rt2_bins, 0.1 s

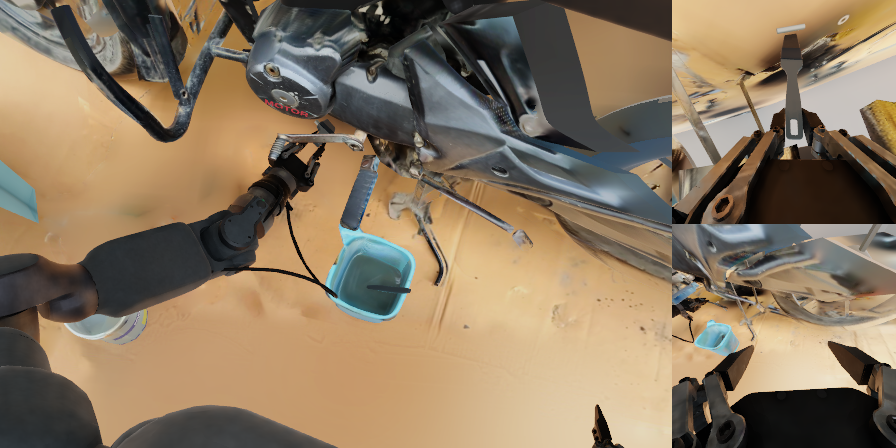R 290 -335 375, 77 20 -61, 24 -97 -1, 101. L 601 235 161, 93 -16 -34, 27 91 31, 20. Camera 113 10 1214, 31 12 -94, 37 -93 0

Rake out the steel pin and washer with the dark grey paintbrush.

0 128 128 128 128 128 128 0 122 137 129 132 134 124 255
